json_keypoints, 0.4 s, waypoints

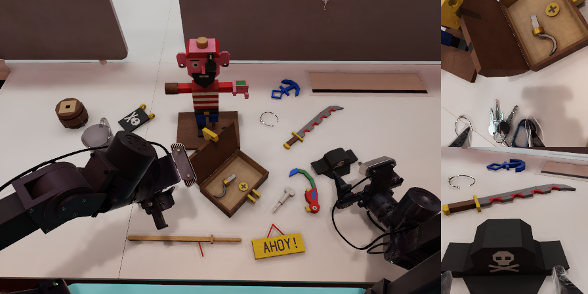R 328 -328 44, 90 33 -28, 35 -94 1, 73. L 241 105 168, 53 -31 -79, -83 -38 -41, 42. Camera -21 -14 690, 54 2 -84, 2 -100 -1
{"right": {"points": [220.1, -367.6, 77.2, 312.4, -284.7, 43.2, 344.4, -371.7, 44.3]}, "left": {"points": [177.2, 141.8, 262.8, 214.8, 92.8, 155.4, 266.2, 116.2, 180.5]}}

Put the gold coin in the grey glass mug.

{"right": {"points": [220.2, -369.8, 74.1, 311.1, -284.6, 41.3, 345.0, -372.2, 42.0]}, "left": {"points": [202.1, 78.1, 254.1, 221.9, 49.4, 135.2, 278.3, 55.0, 159.2]}}
